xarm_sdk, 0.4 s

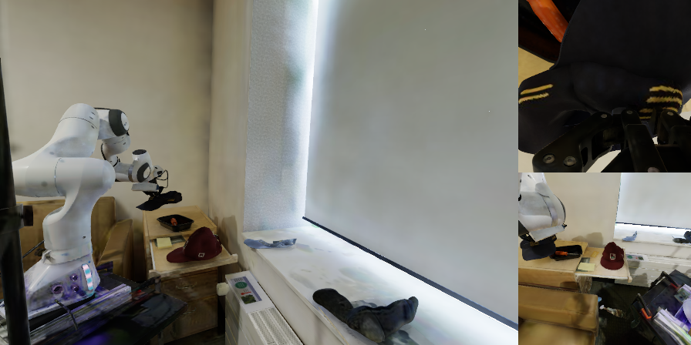R 688 449 202, 47 25 -85, -45 89 2, 17. Camera -380 -821 555, 88 46 -12, 46 -89 2
arm.set_servo_cartesian([687.7, 448.6, 201.8, 178.9, 32.3, -153.8])
arm.set_gripper_position(162)

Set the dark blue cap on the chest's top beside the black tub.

arm.set_servo_cartesian([721.7, 526.0, 148.1, 179.8, 32.6, -149.0])
arm.set_gripper_position(2)
